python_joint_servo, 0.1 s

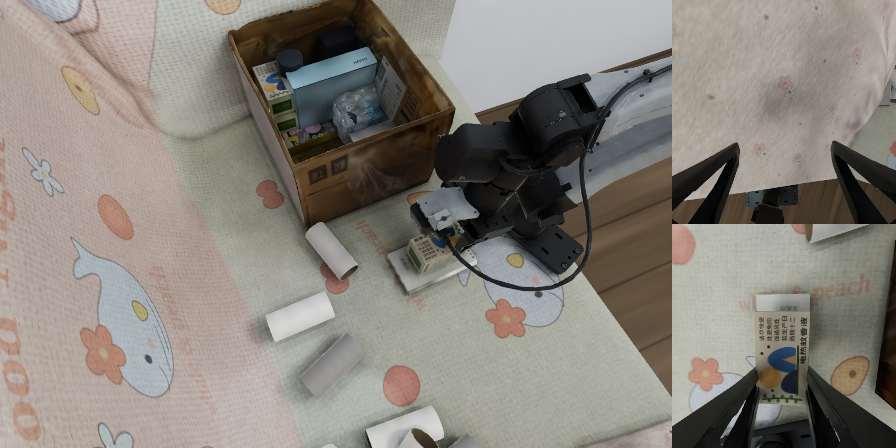R joints -32 44 28 -57 -9 -14, 143 -370 57, 32 -3 -95, -29 -96 -7, 46. L joints -17 77 98 -84 -7 -14, 272 249 304, 47 -1 -88, -2 -100 0, 98. Camera 474 -280 671, -31 -33 -89, -74 67 1
right.servo_j([-0.563, 0.765, 0.490, -0.996, -0.152, -0.237])
right.gripper.move(0.046)
left.servo_j([-0.296, 1.342, 1.711, -1.465, -0.127, -0.245])
left.gripper.move(0.098)

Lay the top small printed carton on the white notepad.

right.servo_j([-0.567, 0.769, 0.455, -0.947, -0.156, -0.248])
right.gripper.move(0.064)
